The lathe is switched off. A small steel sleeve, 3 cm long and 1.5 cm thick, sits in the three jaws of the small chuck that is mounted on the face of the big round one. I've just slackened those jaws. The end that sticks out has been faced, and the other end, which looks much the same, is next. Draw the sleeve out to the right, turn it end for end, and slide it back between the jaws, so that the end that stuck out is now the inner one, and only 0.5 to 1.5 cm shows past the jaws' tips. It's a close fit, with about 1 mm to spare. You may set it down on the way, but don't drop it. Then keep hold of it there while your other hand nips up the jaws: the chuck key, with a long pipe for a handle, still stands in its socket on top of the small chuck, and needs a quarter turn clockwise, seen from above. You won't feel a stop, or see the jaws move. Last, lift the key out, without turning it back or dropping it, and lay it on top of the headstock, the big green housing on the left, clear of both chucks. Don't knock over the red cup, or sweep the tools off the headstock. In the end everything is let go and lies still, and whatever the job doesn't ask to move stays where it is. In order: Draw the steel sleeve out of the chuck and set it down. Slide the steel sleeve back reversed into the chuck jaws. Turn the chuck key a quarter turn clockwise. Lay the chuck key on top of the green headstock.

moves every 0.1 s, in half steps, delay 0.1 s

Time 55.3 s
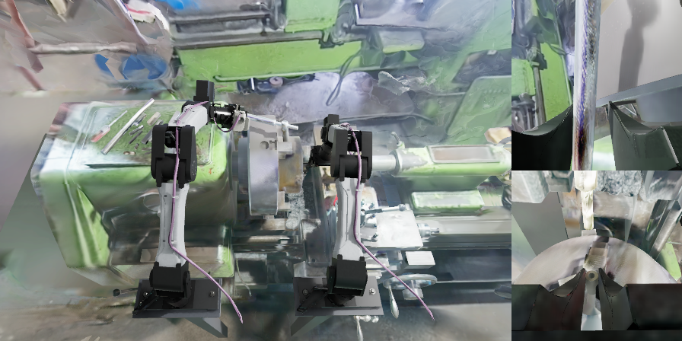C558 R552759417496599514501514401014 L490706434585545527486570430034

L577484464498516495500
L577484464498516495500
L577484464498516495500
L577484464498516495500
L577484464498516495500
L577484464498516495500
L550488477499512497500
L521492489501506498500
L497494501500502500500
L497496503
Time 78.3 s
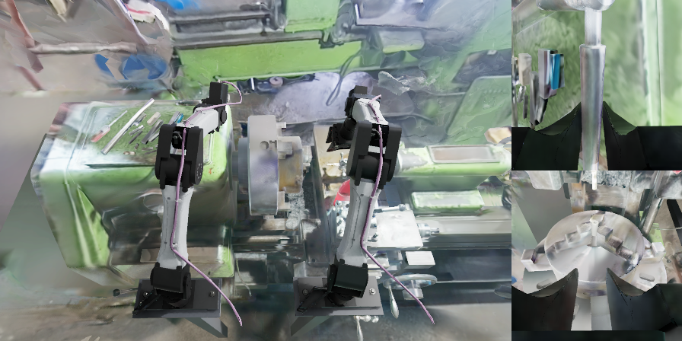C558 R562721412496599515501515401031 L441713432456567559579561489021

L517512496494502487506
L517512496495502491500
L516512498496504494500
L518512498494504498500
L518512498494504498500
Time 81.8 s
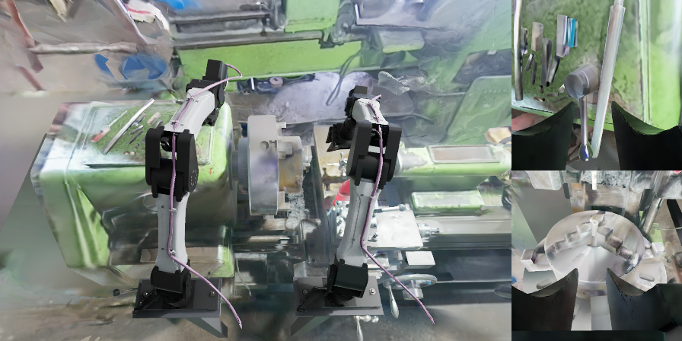C558 R562721412496599515501515401031 L447689420463576553586550488042

L498454510506508513500
L492476503503504510500
L494498500498502506500
L496508499
L501510498
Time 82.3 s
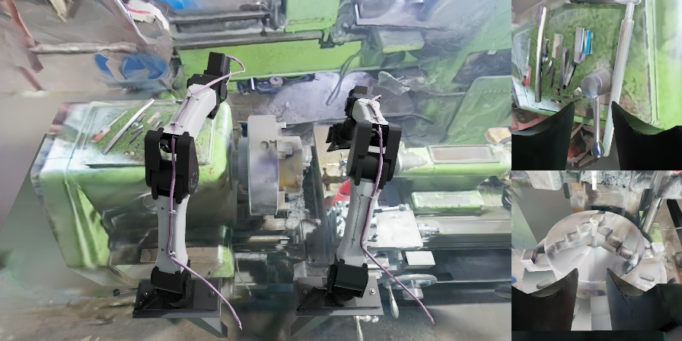C558 R562721412496599515501515401031 L447682422460571558582556488042

L501510498
L501510498
L501510498
L501508498
L501508498
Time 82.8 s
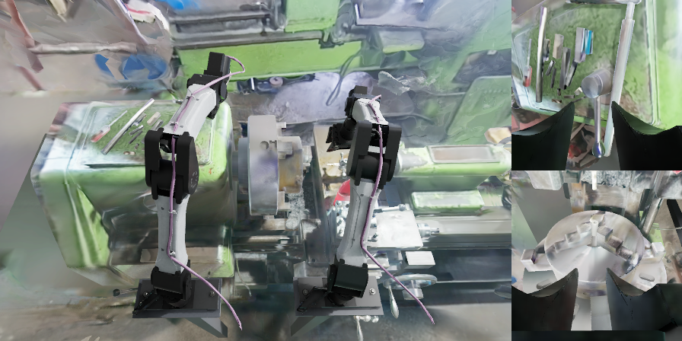C558 R562721412496599515501515401031 L447682422460571558582556488042

L501508498
L500508500
L500508500
L500508500
L500508500
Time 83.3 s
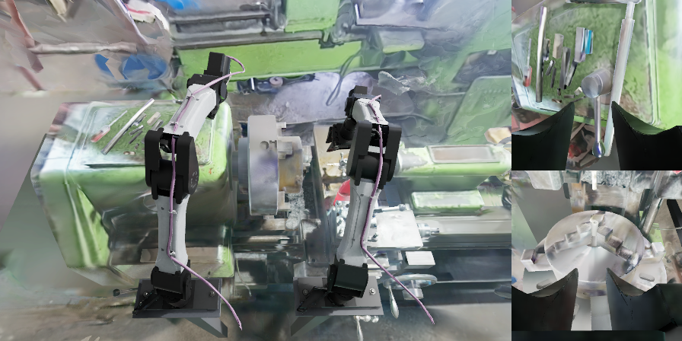C558 R562721412496599515501515401031 L447682421460571557582556488042

L500508500
L500508500
L500508500
L500506500
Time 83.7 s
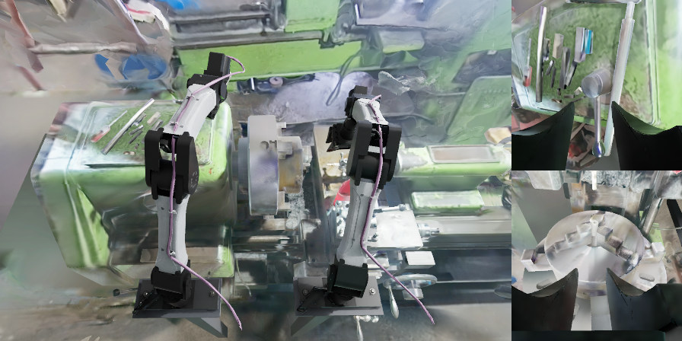C558 R562721412496599515501515401031 L447682421460571557582556488042

L500506500
L502506501
L502506501
L500506500
L500504500
L500504500
L502504501
L500504500
L500504500
done
